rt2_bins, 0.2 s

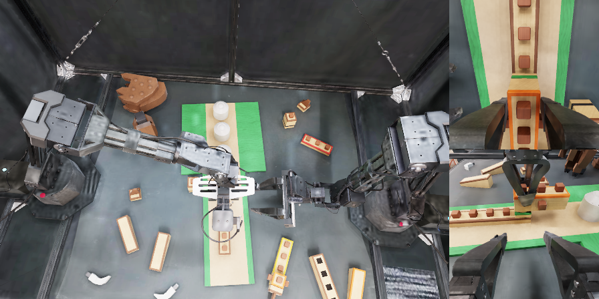R -10 -91 50, -3 96 -27, 100 3 0, 48. L -12 -6 64, 1 -2 -100, -9 100 -2, 31. Camera -260 -17 867, 44 2 -90, 8 -100 1

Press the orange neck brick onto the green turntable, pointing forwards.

0 128 128 128 128 128 128 60 129 128 128 128 128 128 255
